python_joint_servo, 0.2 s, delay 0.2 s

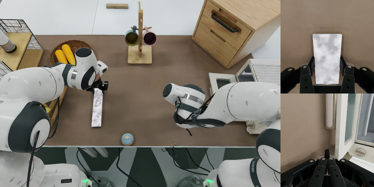R joints -12 1 43 -146 -39 107 62, 337 -356 35, -6 -77 -64, -3 -64 77, 0. L joints 1 5 -16 -136 3 140 -18, 486 278 13, -1 0 -100, 4 -100 0, 52. Camera -42 42 949, 48 -1 -88, -1 -100 1
right.servo_j([-0.211, 0.011, 0.742, -2.552, -0.685, 1.861, 1.079])
right.gripper.move(0.000)
left.servo_j([0.023, 0.080, -0.285, -2.381, 0.058, 2.437, -0.313])
left.gripper.move(0.052)

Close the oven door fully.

right.servo_j([-0.233, -0.020, 0.718, -2.617, -0.746, 1.940, 1.083])
left.servo_j([0.022, 0.095, -0.282, -2.373, 0.071, 2.451, -0.327])
left.gripper.move(0.012)
